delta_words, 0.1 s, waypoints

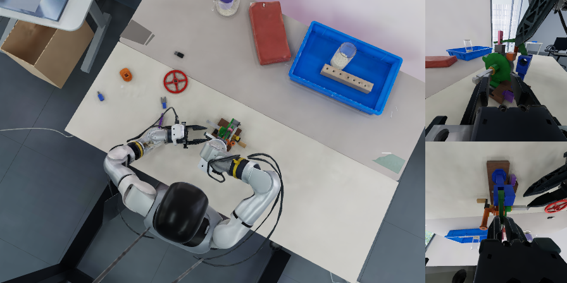R 32 1322 231, 21 91 35, -84 -1 54, 7. L -28 1373 268, 100 -3 6, 6 0 -100, 34. Camera 1468, 0 98 17, 100 0 0

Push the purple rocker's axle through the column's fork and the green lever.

R up 3 tipnear 1 close 7 L right 0 tipaway 0 open 1
